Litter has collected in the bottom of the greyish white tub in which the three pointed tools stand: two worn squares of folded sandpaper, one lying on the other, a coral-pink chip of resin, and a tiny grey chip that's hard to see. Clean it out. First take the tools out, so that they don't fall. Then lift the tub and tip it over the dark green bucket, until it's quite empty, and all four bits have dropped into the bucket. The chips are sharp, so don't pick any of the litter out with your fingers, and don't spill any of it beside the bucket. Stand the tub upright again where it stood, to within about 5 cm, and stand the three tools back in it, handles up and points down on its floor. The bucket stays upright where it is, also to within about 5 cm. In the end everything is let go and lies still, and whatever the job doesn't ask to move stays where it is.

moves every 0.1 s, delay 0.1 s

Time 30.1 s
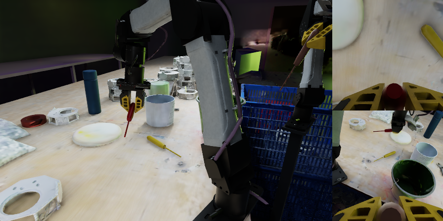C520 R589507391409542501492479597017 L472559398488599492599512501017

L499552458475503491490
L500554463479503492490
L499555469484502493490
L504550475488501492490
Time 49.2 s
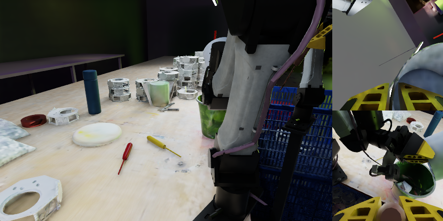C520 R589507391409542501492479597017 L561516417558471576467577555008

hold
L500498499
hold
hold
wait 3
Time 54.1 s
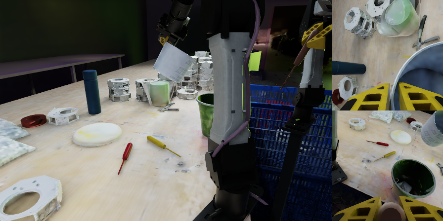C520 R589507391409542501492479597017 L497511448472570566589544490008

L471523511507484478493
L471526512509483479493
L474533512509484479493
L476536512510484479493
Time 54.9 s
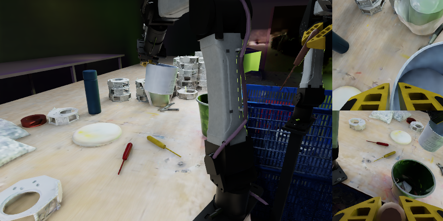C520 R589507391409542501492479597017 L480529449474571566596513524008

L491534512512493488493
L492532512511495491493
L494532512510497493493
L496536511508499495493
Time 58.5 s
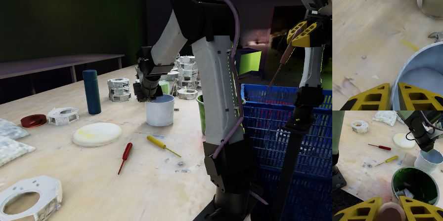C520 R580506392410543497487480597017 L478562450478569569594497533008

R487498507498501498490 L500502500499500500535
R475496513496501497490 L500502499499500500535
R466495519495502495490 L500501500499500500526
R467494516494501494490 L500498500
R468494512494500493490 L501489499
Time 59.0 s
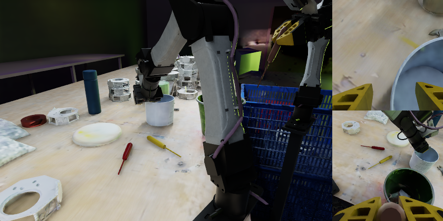C520 R572505400411546502494485599017 L478564450478570568594497533042

R467491510493499494490 L501481498499500499500
R466487509492499494490 L502470496498500499500
R465487508492499495490 L502456496498500499500
R465486507491499495490 L501458484496502500500
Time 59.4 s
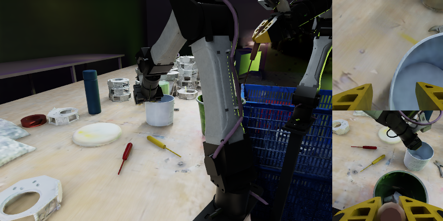C520 R560504409415553505501492600017 L478563449480573565594496533042

R465487508492500494490 L500463472494504500500
R464488509492500494490 L501478460487506499500
R464490510492500494490 L500490456480508499500
R466495512493500494490 L502497456476510498500
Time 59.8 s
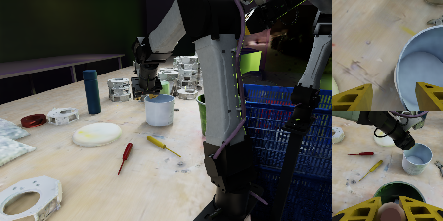C520 R549500414418557505506500600017 L478558441482578559595497532042

R466497512493501493490 L504500455474511498500
R465498512493501493490 L503503453472511497500
R464500512493501494490 L501509450470511497500
R465505513492501494490 L499513449468510497500
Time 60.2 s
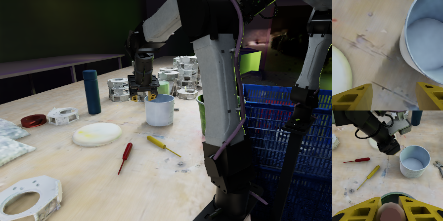C520 R535499421422562506514507599017 L478558429490591540598501522042

R465508513492502494490 L498514447467510497500
R465511512492502494490 L497511447467510497500
R464513511492502495490 L497509447467510498500
R465517511492503494490 L496507447467510498500
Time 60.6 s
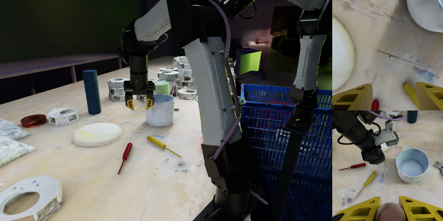C520 R525501427425566506519512598017 L476563418495598517599503515042

R466519512491503495490 L496506447467510498500
R467522511491503496490 L495506447467510498500
R470523510492503496490 L495504448468509498500
R476515504494502498490 L497500458475508498500
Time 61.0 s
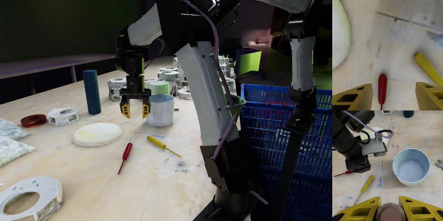C520 R515508433430571506525517595017 L475568407497599490600503506042

R477511502495501500490 L497498462478507498500
R481509501496500502490 L497496465481506498500
R480508503496500503490 L496496467482506499500
R480508503497500503490 L496497470483505499500
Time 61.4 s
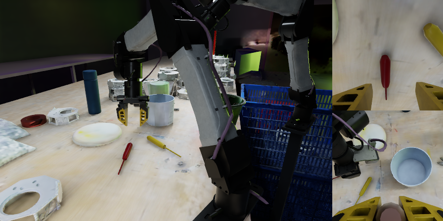C520 R510513436431573505528520594017 L473570397497596472600503499042

R482510501 L498496474486504499500
R485514500 L499497477489503498500
R487514500499499499490 L500497479492502498500
R488513501 L501499479493501498500
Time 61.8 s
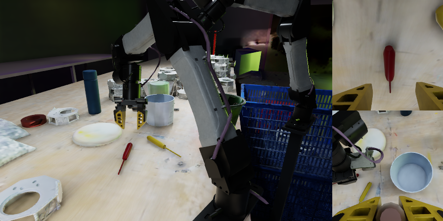C520 R507514437431572505529521593017 L472571394496594467600503497042

R489514502 L502500481494501498500
R489514501500499499490 L501498484496501499500
R490513500 L500495487497501499500
R491511499 L500493488497501500500
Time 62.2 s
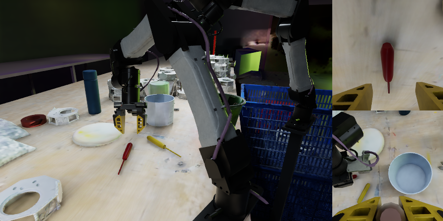C520 R506516438431572505529521593017 L472574391498593464600501498042

R492510498 L500490490497501500500
R493509498 L502490490497501500500
R493509498 L502489490496501499500
R493509498 L502489490496501499500
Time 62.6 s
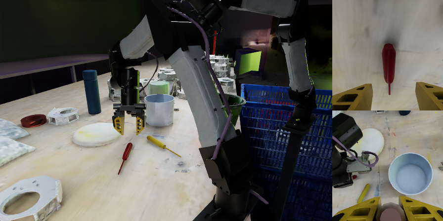C520 R506517438431572505529521593017 L472574391498594465600501498042

R494508499 L502489490496501499500
R496505499 L501490492
R498501500 L500491495
L499493499
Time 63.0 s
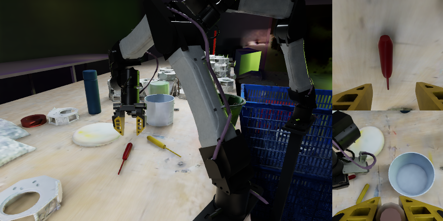C520 R504519438432573505529521594017 L472573388499592461600500497042

L499495501
L499497502
hold
hold
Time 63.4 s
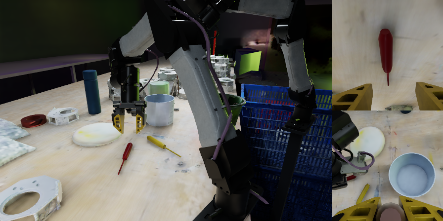C520 R504519438432573504528521594017 L472571388499592461600500497042

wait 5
R496502505 L498508502501500501500
R491505510500500502490 L496515503502501501500
R483504520500499504490 L493528504503501502500
R476503526500498506490 L491540504502502502500
R472505529501497506490 L495540499500501500500
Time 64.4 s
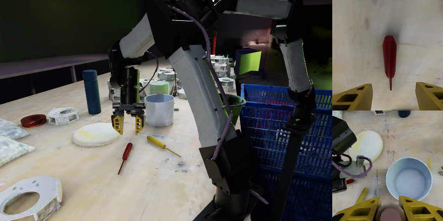C520 R501520444430571505529522593017 L471575389497593464600502496042

R470503529501497507490 L498537496498501499500
R472504524501497511490 L500532495497500498500
R474506520501497514490 L501528495496500497500
R479515516501498515490 L500523496497500497500
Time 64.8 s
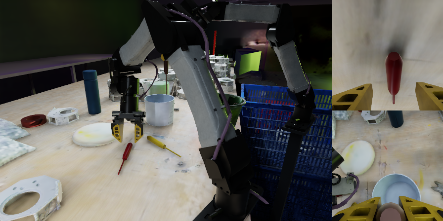C520 R493526455426567505527523593017 L470581389496593465600503496042

R484517512501498515490 L501521495497500497500
R488514509501498516490 L501519495497500498490
R491505508502499518490 L502519495496500497490
R494500507502499517490 L503519494496500497484
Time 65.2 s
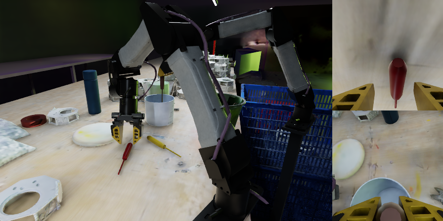C520 R491544459424565505527524593017 L469582389495594465600504496033

R496499507502499514490 L503518494496500497489
R500499506501499509490 L503517494496500497494
R505502505500499504490 L503517494496500497500
R504498503 L503515494497500498500
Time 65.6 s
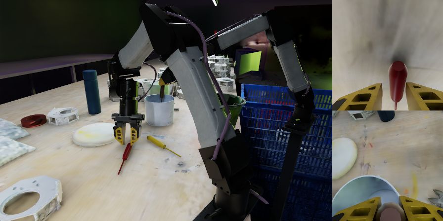C520 R491551461422562506526524593017 L470583389496593464600503496023

R503495501500499503490 L502510496
R502493500500499503490 L501503499
R503494500
R503495500 L499499501500500500486
